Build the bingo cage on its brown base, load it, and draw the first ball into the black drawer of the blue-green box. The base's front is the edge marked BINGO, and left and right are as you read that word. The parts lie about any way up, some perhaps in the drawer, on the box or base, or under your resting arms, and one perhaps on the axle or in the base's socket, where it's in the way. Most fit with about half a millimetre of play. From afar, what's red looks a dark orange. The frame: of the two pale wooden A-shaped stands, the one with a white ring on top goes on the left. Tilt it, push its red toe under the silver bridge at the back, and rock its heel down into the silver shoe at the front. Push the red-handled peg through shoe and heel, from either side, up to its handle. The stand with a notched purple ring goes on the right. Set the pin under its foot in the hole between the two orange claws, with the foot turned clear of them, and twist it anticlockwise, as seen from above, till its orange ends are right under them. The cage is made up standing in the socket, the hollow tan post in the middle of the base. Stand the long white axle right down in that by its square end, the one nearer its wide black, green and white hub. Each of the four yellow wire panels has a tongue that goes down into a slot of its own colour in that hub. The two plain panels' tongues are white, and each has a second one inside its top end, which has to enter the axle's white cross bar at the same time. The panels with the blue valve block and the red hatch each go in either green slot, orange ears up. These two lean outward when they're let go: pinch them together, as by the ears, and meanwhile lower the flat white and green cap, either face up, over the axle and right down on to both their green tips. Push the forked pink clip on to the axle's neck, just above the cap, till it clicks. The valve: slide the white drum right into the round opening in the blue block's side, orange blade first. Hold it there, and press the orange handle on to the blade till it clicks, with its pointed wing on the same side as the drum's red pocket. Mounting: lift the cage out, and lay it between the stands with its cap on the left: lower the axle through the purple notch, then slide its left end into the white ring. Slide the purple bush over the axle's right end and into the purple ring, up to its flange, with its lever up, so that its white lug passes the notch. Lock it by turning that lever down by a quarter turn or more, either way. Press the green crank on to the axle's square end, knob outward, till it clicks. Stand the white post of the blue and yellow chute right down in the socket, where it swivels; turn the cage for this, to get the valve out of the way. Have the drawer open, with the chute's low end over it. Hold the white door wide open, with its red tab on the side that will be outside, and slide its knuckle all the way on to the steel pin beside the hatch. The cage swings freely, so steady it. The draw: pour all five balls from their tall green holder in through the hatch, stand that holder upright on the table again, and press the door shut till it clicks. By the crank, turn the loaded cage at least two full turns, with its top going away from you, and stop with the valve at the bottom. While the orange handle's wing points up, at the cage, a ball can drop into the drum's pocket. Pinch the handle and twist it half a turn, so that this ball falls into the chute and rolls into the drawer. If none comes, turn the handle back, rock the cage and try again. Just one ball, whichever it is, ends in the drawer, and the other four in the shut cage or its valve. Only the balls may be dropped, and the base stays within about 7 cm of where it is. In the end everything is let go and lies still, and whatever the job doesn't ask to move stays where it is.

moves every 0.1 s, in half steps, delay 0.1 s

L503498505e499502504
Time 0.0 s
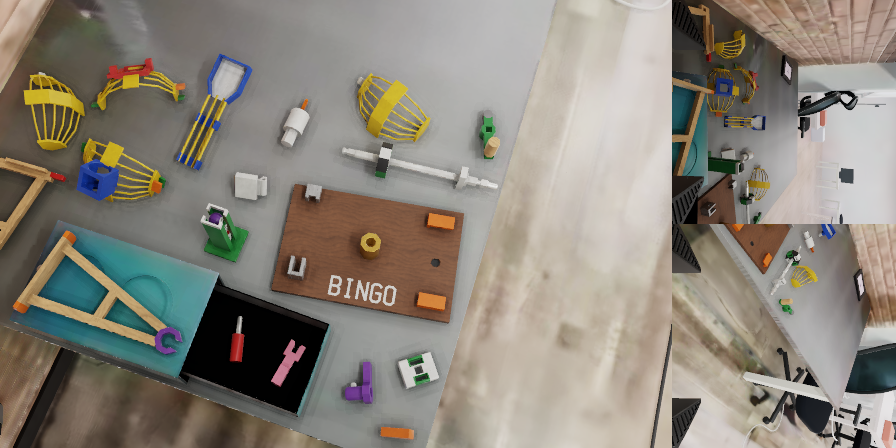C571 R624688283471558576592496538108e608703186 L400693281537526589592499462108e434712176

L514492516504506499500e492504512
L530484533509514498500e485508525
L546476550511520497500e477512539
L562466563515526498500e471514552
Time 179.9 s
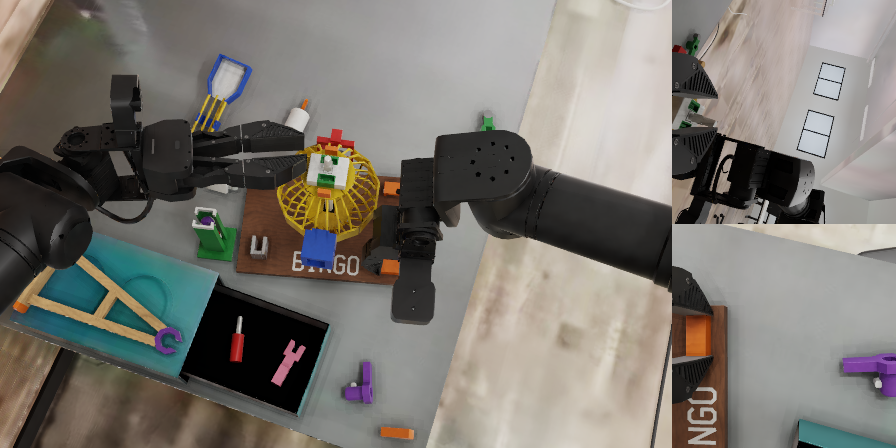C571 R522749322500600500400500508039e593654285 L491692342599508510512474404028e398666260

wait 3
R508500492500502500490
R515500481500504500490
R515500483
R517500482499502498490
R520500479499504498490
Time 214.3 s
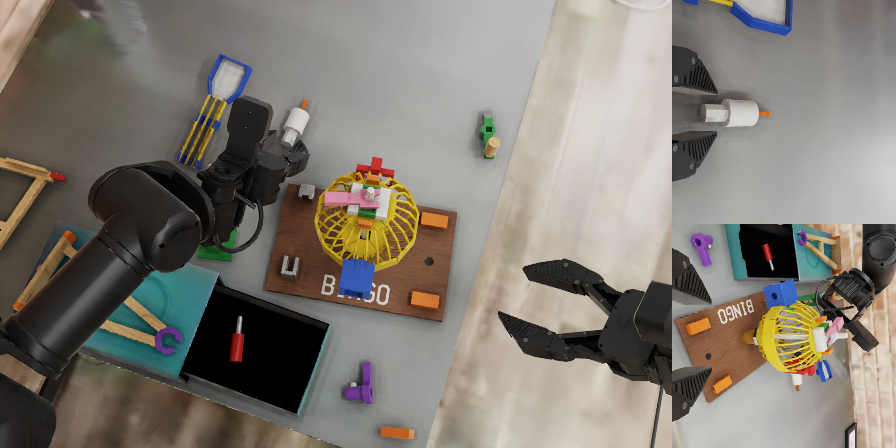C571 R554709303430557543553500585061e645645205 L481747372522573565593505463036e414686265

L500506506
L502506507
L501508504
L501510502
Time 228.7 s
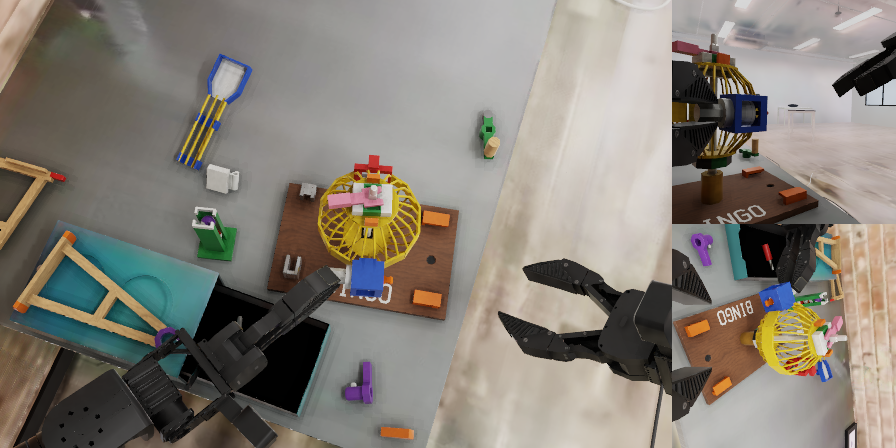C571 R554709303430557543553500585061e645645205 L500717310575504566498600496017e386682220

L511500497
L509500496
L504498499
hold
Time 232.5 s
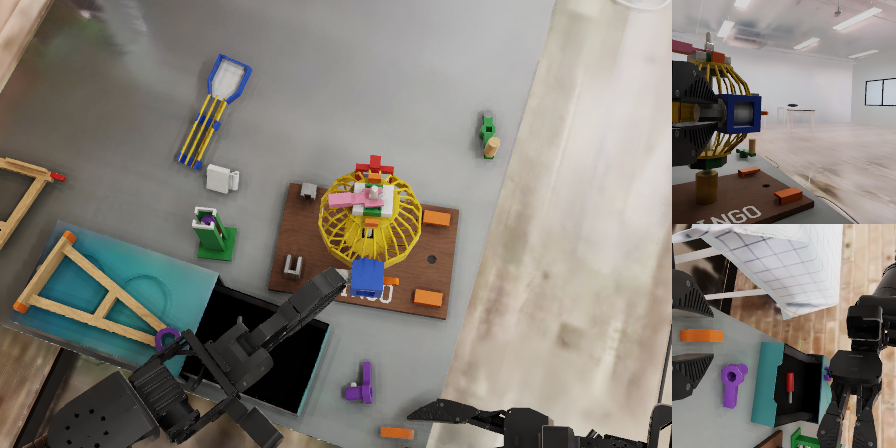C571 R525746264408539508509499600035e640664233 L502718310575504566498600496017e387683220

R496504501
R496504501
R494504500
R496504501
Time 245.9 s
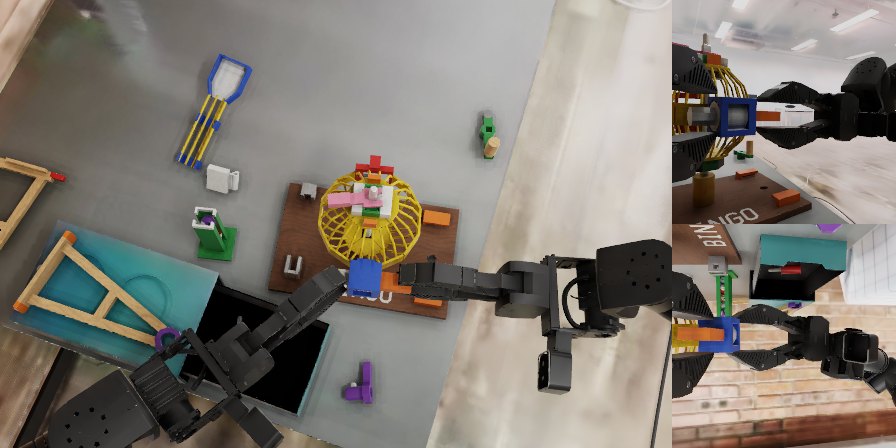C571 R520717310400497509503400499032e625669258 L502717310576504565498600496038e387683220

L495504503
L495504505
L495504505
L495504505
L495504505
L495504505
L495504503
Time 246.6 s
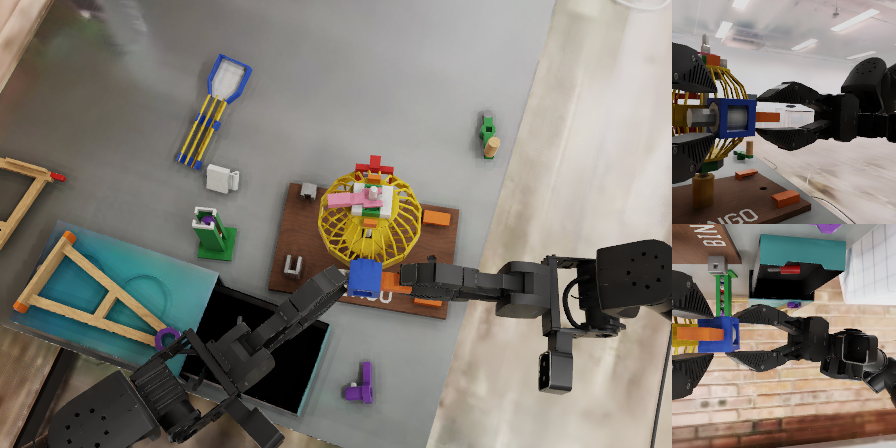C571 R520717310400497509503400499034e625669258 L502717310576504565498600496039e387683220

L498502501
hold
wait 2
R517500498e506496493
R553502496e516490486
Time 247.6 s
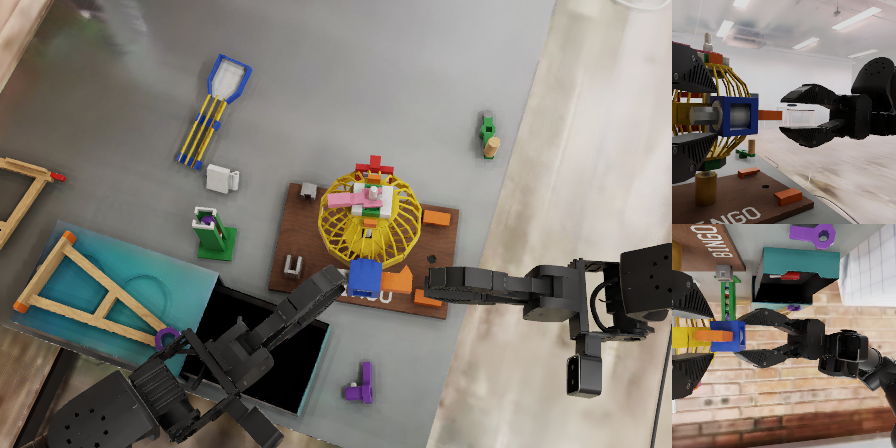C571 R529718309400497509503400500034e628668256 L502717310576505565497600496039e387683220

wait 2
R499496502e501500498
R502492507498504501500e504500495
R505486512495510505500e509500488
R510480517492516508500e514500481
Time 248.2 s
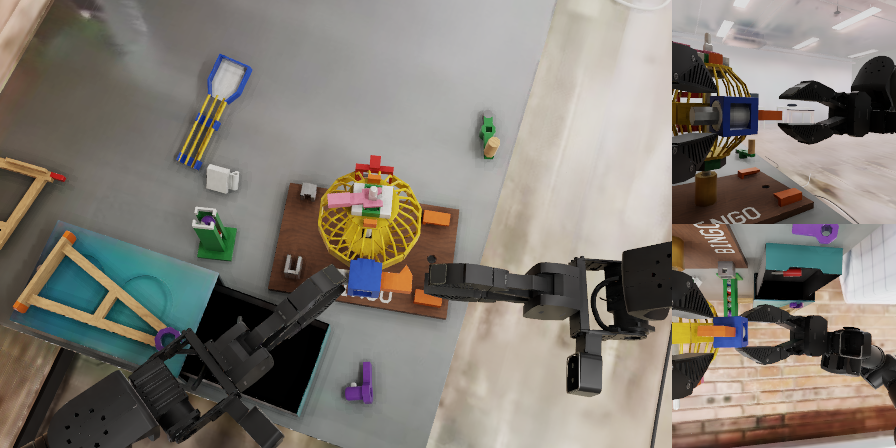C571 R529716310401496511504400500034e629667255 L502717310576505565497600496039e387683220

R515474523489518509500e517500476
R519470528489522509500e519498470
R526466534487526511500e522496465
R536466537482528512500e526494459
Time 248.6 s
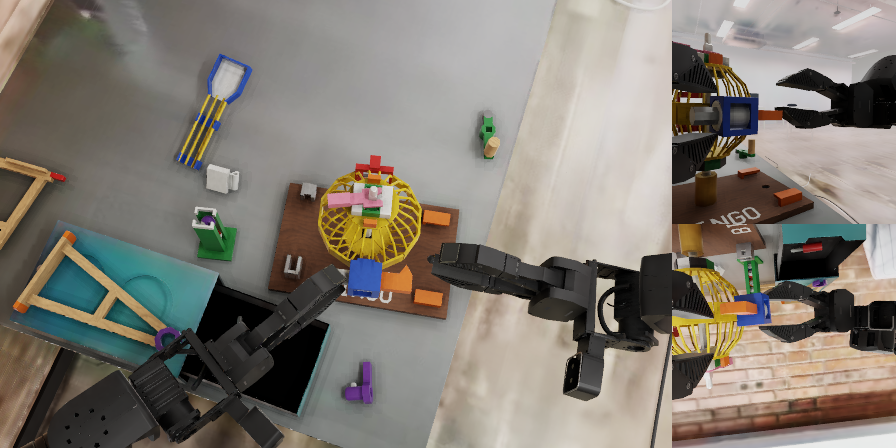C571 R533710316404491526511401507034e632667250 L502717310576505565497600496039e387683220

R543466539480530511500e526490457
R551464541478530511500e527484454
R557466541474530512500e525480453
R564470540472532511500e526476451
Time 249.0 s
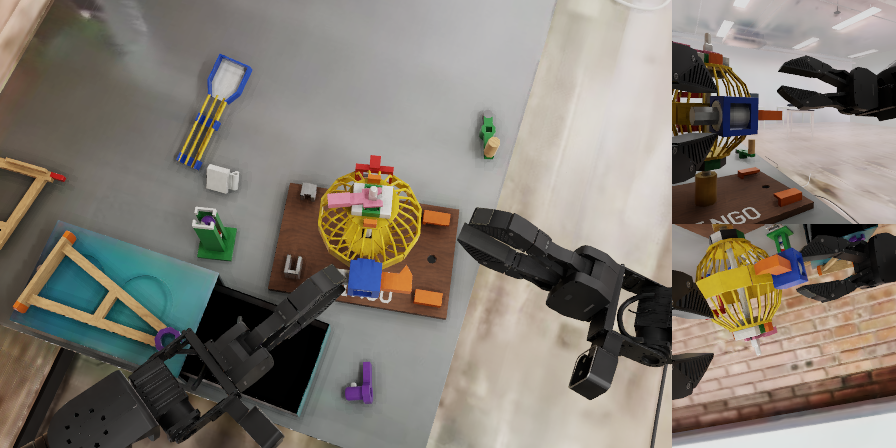C571 R542702325413489548523404518034e637664241 L502717310576505565497600496039e387683220

R567476535470530510500e524470451
R569482529468528510500e521464452
R566488522464526509500e521458454
R561492513462522508500e518452455
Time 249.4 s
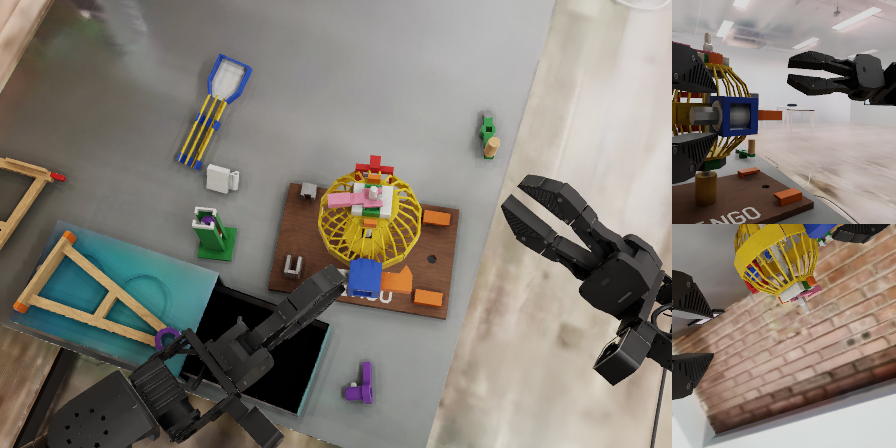C571 R556697333426496567536413533034e642658231 L502717310576505565497600496039e387683220

R555498505461520508500e514450458
R546502498460518510500e510446463
R532504488460514510500e506442471
R520514479459510507500e504438478
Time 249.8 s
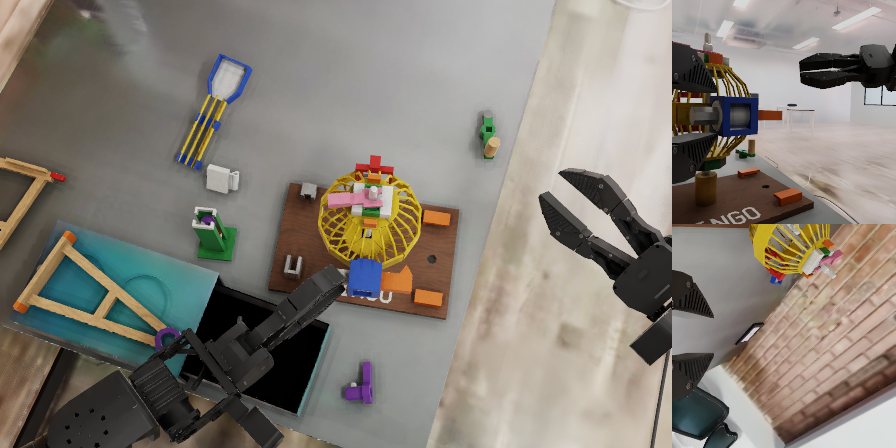C571 R567696334437512576548428551034e645647223 L502717310576505565497600496039e387683220

R508522469457506507500e500436484
R496526462454502508500e497438489
R485524455456500509500e494440492
R479524449459500507500e490442497
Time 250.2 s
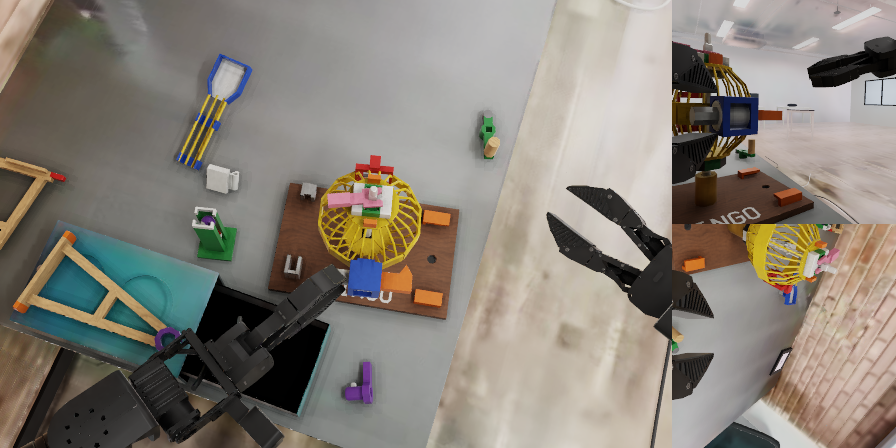C571 R568700328438532572554451568034e645635220 L502717310576505565497600496039e387683220

R472526443459498507500e489444501
R467526439461496508500e488448505
R464524440463496506500e487454509
R466522441465494505500e487458509
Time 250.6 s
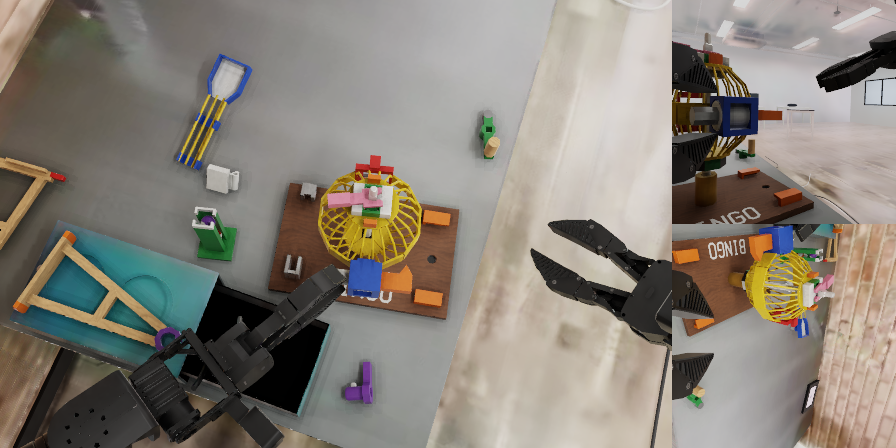C571 R563705317435547560556476579034e642624220 L502717310576505565497600496039e387683220

R468516443470494504500e487464509
R472514451476496506500e489470509
R474512458480496505500e491478510
R482510468485498502500e492484508
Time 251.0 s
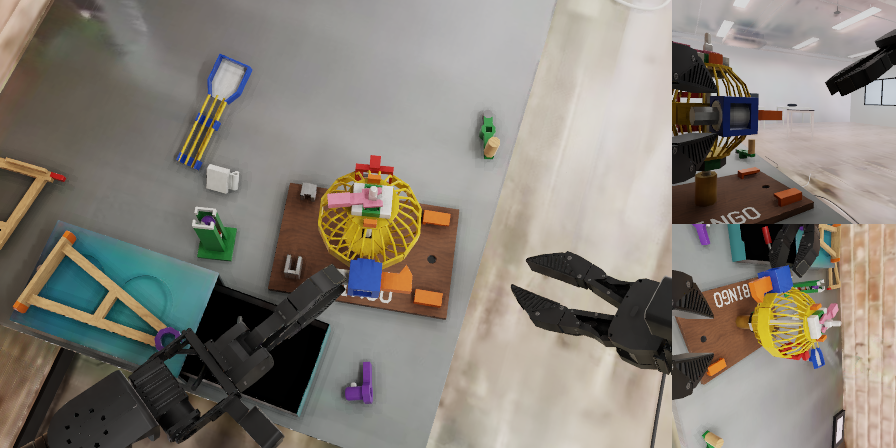C571 R557708307431555547554495584034e640617222 L502717310576505565497600496039e387683220

R489506480491498502500e495490505
R494504490e497496503
hold
hold
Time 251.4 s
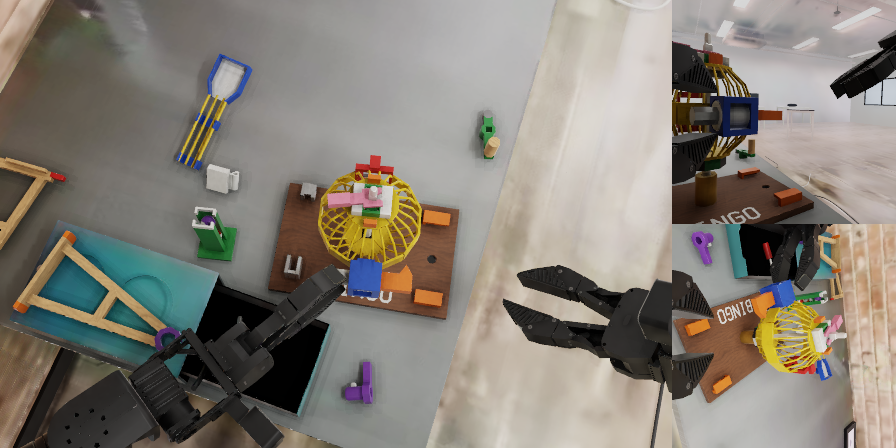C571 R555709303430557543553500585034e639615223 L502717310576505565497600496039e387683220

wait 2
L484502489e489480495
L458500466e470442488
L455498461e470432488
L479500478e485464494
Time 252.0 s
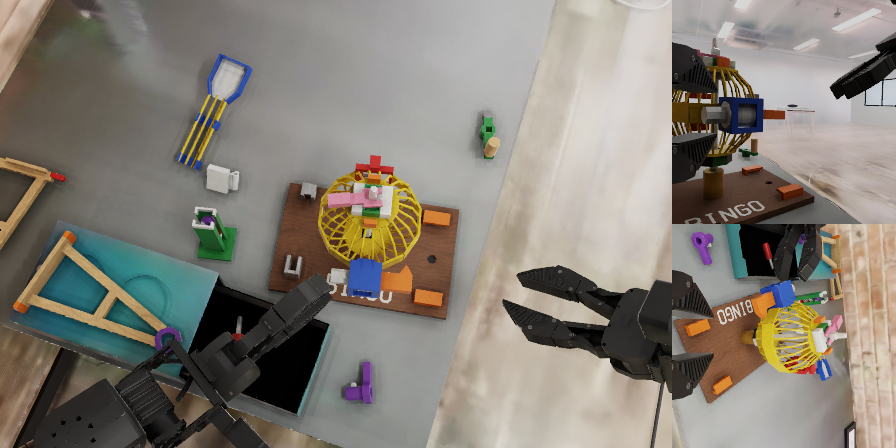C571 R555709303430557543553500585034e639615223 L496717306575504565497600496039e384677219

L498500493
hold
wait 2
L487498509507502504500e497490503
L451498534525508523500e489464511
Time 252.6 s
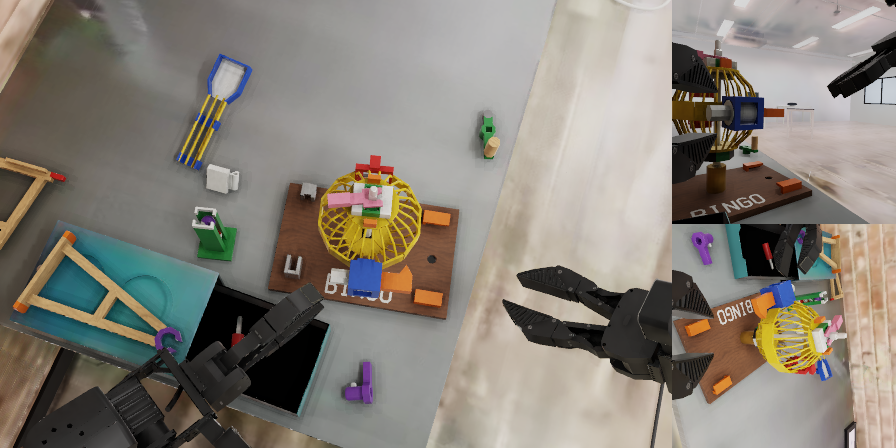C571 R555709303430557543553500585034e639615223 L495717304576505565497600497039e382672219

L397500565547514548500e483430518
L342492592560518568500e479402515
L291484603558518582500e484388504
L255466601551512587500e491386489
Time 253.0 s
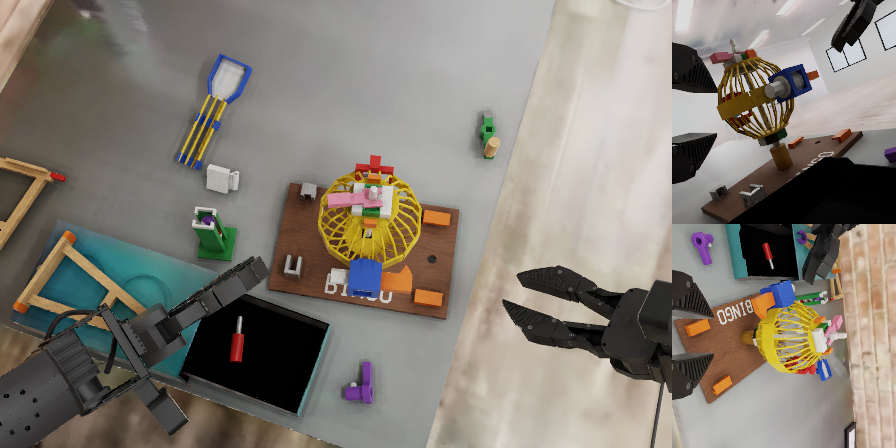C571 R555709303430557543553500585034e639615223 L471717316581514558462587532039e379658221

L244446587538504581500e498394479
L278436561526498565500e502416476
L353448536516494540500e503450480
L438476514506496516500e503482490
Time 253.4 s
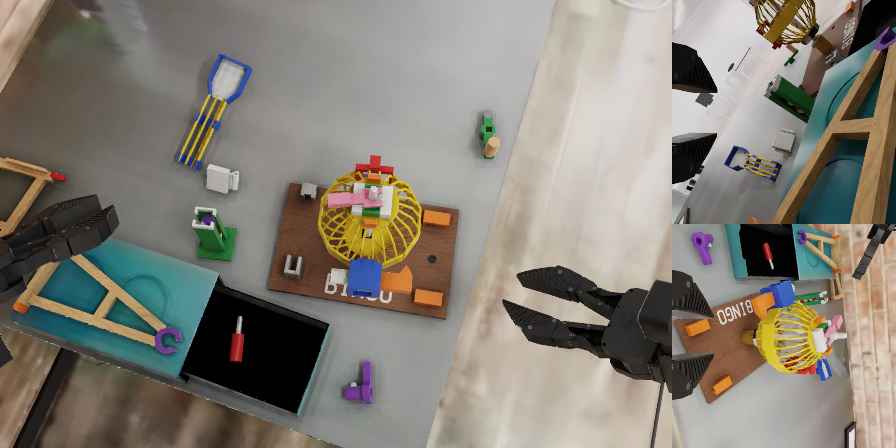C571 R555709303430557543553500585034e639615223 L425707331569539561428547551039e378639218

L487498501
hold
hold
hold
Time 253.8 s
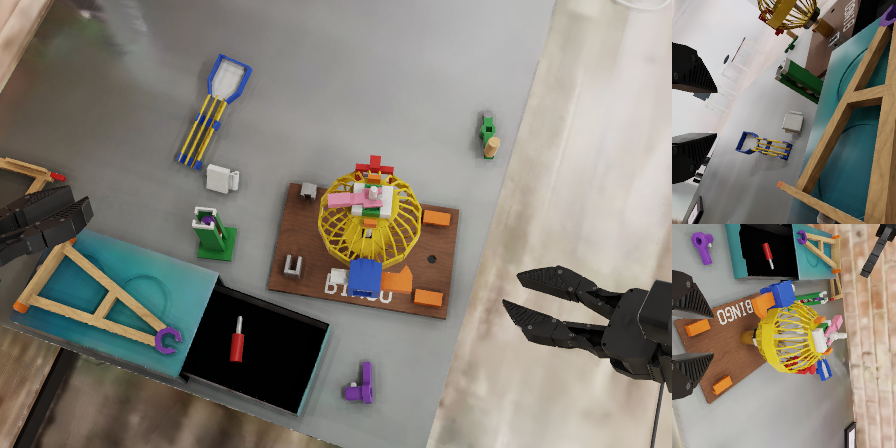C571 R555709303430557543553500585034e639615223 L421706332567541562426543551039e378637216

L489508503499500502500e500506500
L458530511501496511500e498522501
L419558521504492522500e495538503
L393584527505488528500e497552510
L384598528503490534500e499560518
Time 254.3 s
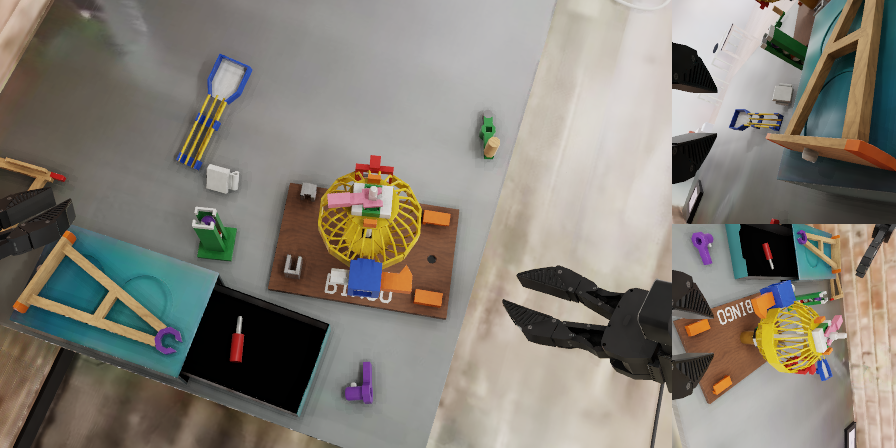C571 R554709303430557543553500585034e639615223 L413712334562546564421536550039e378641217

L386604529500492537500e503560528
L396596530498494539500e507552535
L412582528498498537500e508542538
L433558523498500531500e508530533
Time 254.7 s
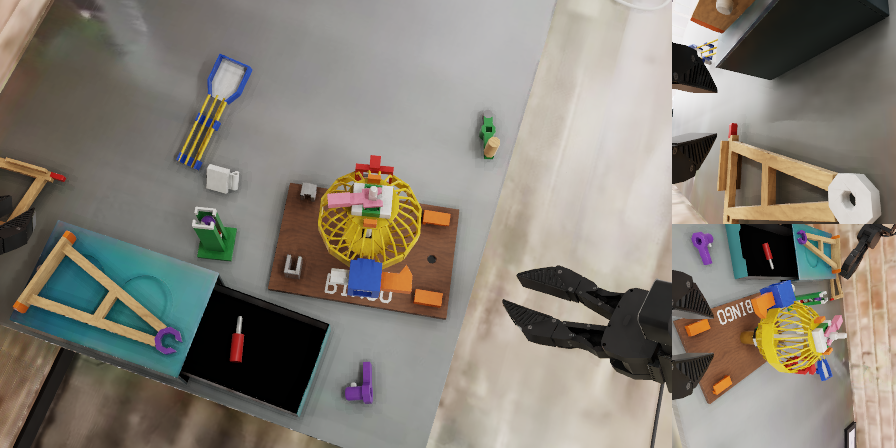C571 R554709303430557543553500585034e639615223 L388736340542562567412509547039e378654223

L458534516499500518500e506516522
L483510508500500506500e502504509
L495502503
hold
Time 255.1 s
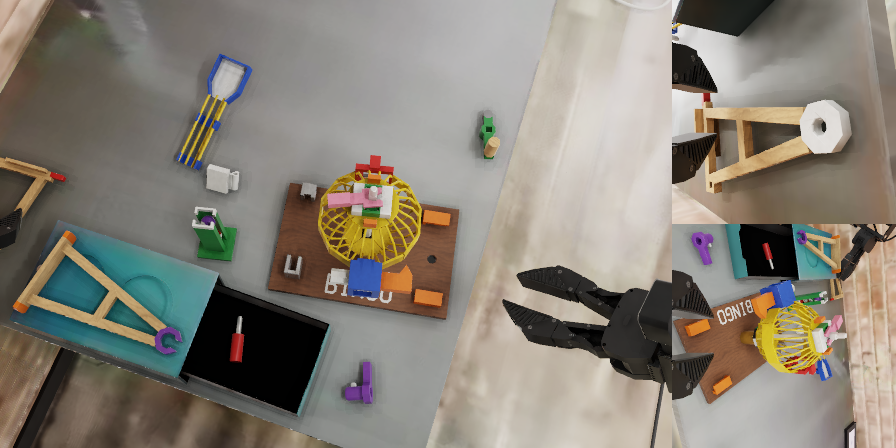C571 R554709303430557543553500585034e639615223 L380742343535567566412499547039e380657227

hold
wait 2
L501504502500500500495
L504508507500500500495
L506510510
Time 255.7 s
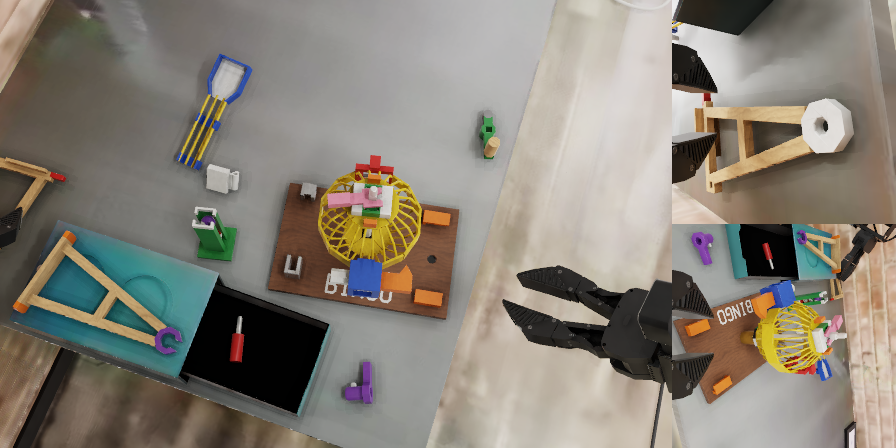C571 R554709303430557543553500585034e639615223 L381742343535567566412499547038e380658227

L504510509498500501500
L502508507
L502504509
L502506507
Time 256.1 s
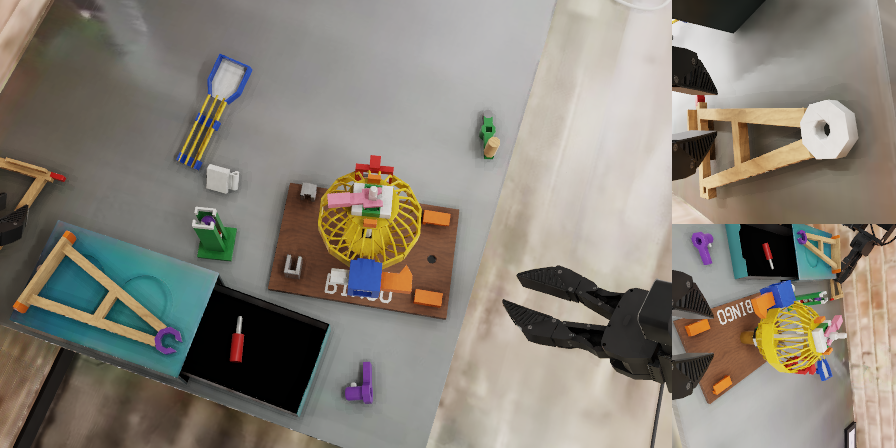C571 R554709303430557543553500585034e639615223 L382744345534568565412500547035e380659229

L502506507
L502506507
L500504506
L502504507
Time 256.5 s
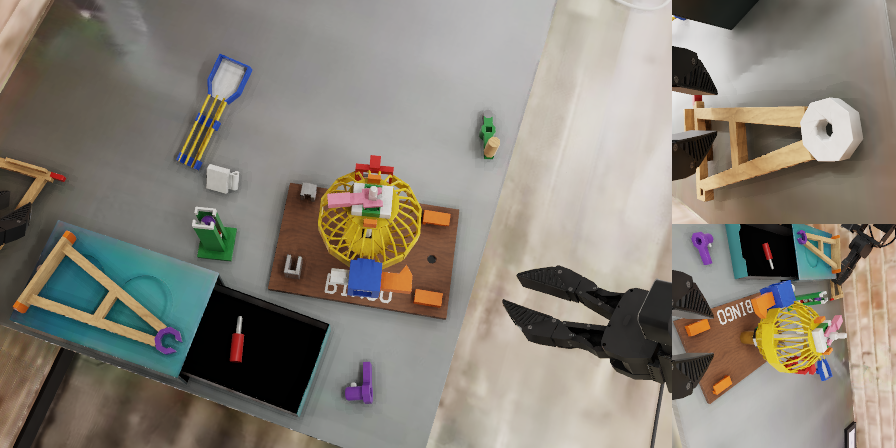C571 R554709303430557543553500585034e639615223 L382746346534568565412500547035e381661231

L501502504
L501500504
L500502506
L502504507
